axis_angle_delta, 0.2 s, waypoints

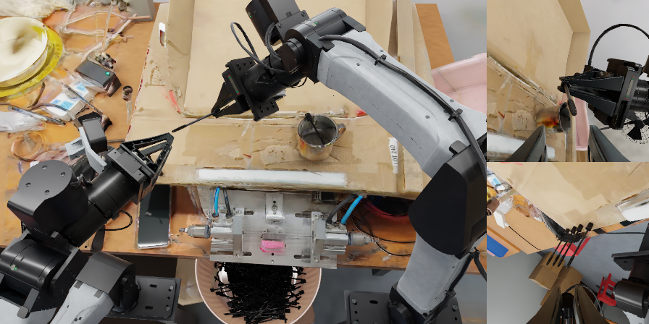R 292 85 294, -3 72 -69, -72 -50 -49, 10. L 200 165 317, 84 -51 -16, -4 -36 93, 29. Camera -81 -4 778, 48 7 -87, 7 -100 -4

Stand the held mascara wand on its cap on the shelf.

right position: -0.3 0.1 -0.7; rotation: 0.33 0.83 0.44 2.4; gripper: 0.5
left position: 0.2 0.3 0.8; rotation: 0.35 -0.75 0.57 1.9; gripper: 3.0
